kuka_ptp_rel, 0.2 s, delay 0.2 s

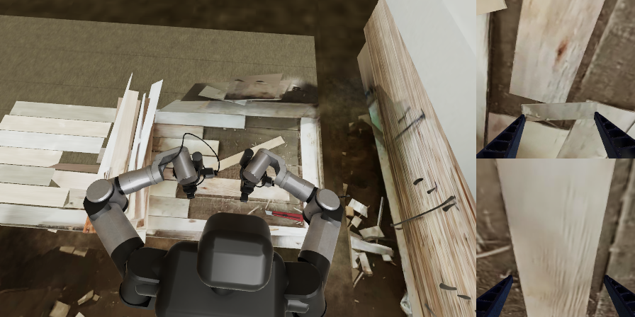R joints -72 -37 59 -88 -75 82 63, 388 -32 16, 0 11 -99, -100 0 0, 101. L joints -67 62 -55 -111 77 94 97, 358 201 63, 5 3 -100, -94 -33 -5, 78. Camera 23 -27 1141, 42 2 -91, 9 -100 1

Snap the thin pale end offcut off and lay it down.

R: PTP_REL {A1 0.52, A2 -4.76, A3 -1.72, A4 -3.34, A5 -2.30, A6 1.30, A7 -1.17}
R: GRIP(101.3)
L: PTP_REL {A1 -0.04, A2 -2.05, A3 -0.05, A4 -3.45, A5 -1.11, A6 0.90, A7 -10.20}
L: GRIP(62.4)
